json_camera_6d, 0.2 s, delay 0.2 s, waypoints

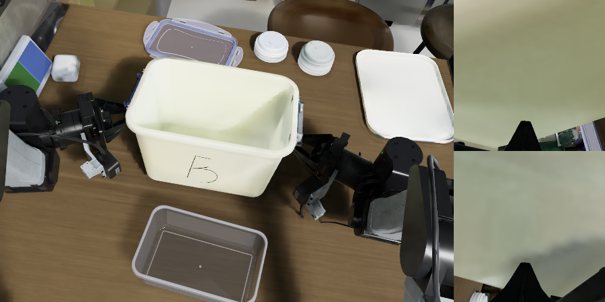R 114 -19 767, -86 -45 23, 1 -46 -89, 0. L -162 -67 762, 94 -25 25, -14 40 91, 0. Camera 719, 8 -57 -82
{"right": {"position": [0.114, -0.019, 0.767], "rotation": [-0.505, 0.763, -0.403, 0.010, -0.462, -0.887], "gripper": 0.000}, "left": {"position": [-0.162, -0.067, 0.762], "rotation": [0.325, 0.883, -0.340, -0.136, 0.399, 0.907], "gripper": 0.000}}

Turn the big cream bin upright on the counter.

{"right": {"position": [0.133, -0.013, 0.776], "rotation": [-0.487, 0.779, -0.395, 0.002, -0.451, -0.892], "gripper": 0.000}, "left": {"position": [-0.184, -0.048, 0.771], "rotation": [0.306, 0.872, -0.382, -0.138, 0.437, 0.889], "gripper": 0.000}}
